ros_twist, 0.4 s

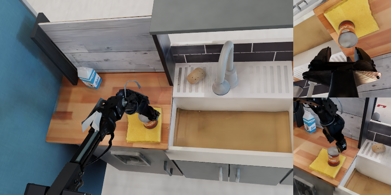R 293 -38 108, 30 -15 -94, 46 89 0, 52. Camera 9 -246 797, 41 27 -87, 11 -96 -24

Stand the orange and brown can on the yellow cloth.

twist: {linear: {x: 0.007, y: 0.014, z: -0.017}, angular: {x: -0.01, y: -0.01, z: 0.03}}
gripper: {position: 0.053}
